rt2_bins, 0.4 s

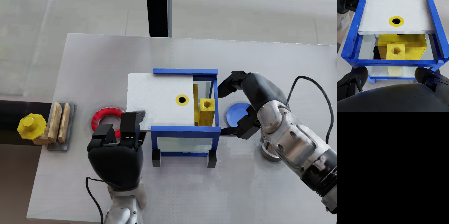R 371 -84 118, -1 74 -67, 100 1 -1, 69, tips -20 43 130, -22 123 124, -50 42 52. L 344 61 146, 98 -15 -11, 12 5 99, 14, tips -7 65 119, -4 88 121, 41 35 57. Camera 6 4 773, 49 1 -87, 1 -100 -1

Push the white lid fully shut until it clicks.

0 128 128 128 128 128 128 71 128 128 128 128 128 128 128 128 128 128 127 128 128 128 127 186 129 125 129 129 131 129 128 128 128
